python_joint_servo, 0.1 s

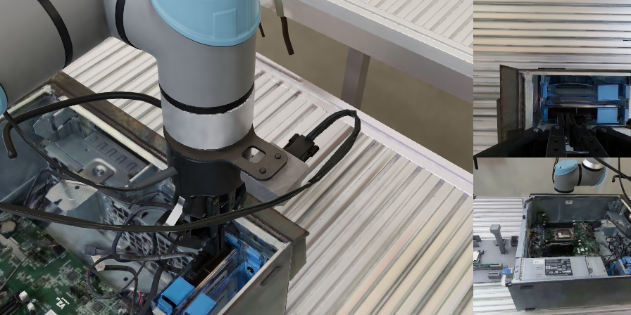R joints 93 -76 96 -109 -91 -178, 564 157 189, -1 -1 -100, 0 -100 1, 4. Camera 825 -116 729, -43 52 -74, 77 64 0
arm.servo_j([1.619, -1.326, 1.669, -1.904, -1.589, -3.108])
arm.gripper.move(0.004)

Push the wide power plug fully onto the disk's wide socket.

arm.servo_j([1.619, -1.320, 1.675, -1.913, -1.588, -3.109])
